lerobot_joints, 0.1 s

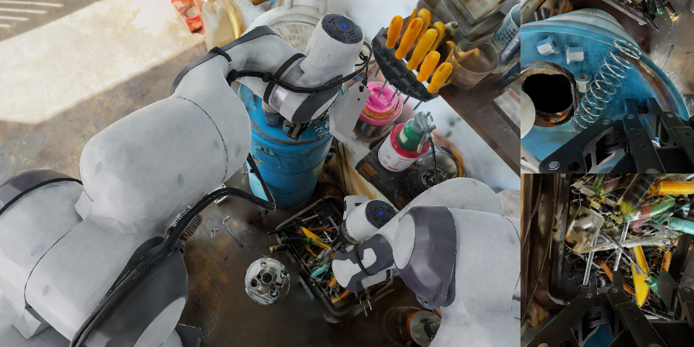R joints -1 40 -1 -143 -32 186 -25, 407 -199 222, 3 4 -100, -82 57 0, 39. L joints -19 19 -8 -102 9 118 -105, 573 -1 554, 0 11 -99, -96 29 3, 16. Camera 162 1 1286, 36 9 -93, 20 -98 -1
{"right_j1.pos": -0.7, "right_j2.pos": 40.3, "right_j3.pos": -0.6, "right_j4.pos": -143.2, "right_j5.pos": -32.3, "right_j6.pos": 185.7, "right_j7.pos": -25.0, "right_grip.pos": 44, "left_j1.pos": -18.5, "left_j2.pos": 19.2, "left_j3.pos": -7.9, "left_j4.pos": -102.5, "left_j5.pos": 9.2, "left_j6.pos": 118.3, "left_j7.pos": -104.7, "left_grip.pos": 18}

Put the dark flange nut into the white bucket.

{"right_j1.pos": -0.7, "right_j2.pos": 40.3, "right_j3.pos": -0.6, "right_j4.pos": -143.2, "right_j5.pos": -32.3, "right_j6.pos": 185.7, "right_j7.pos": -25.0, "right_grip.pos": 44, "left_j1.pos": -18.5, "left_j2.pos": 18.3, "left_j3.pos": -8.0, "left_j4.pos": -101.4, "left_j5.pos": 8.9, "left_j6.pos": 116.1, "left_j7.pos": -104.4, "left_grip.pos": 0}
